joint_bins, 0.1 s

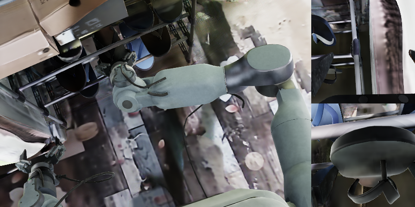R joints 5 77 -67 86 -71 2 -68, 599 65 302, 72 6 -70, -9 100 0, 91. L joints 39 4 44 -132 90 9 43, 376 360 321, 71 8 -70, -11 99 0, 101. Camera 159 53 1339, 22 -7 -97, -31 -95 0

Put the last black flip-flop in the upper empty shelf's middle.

128 128 128 128 128 128 128 126 128 128 128 128 128 128 128 255
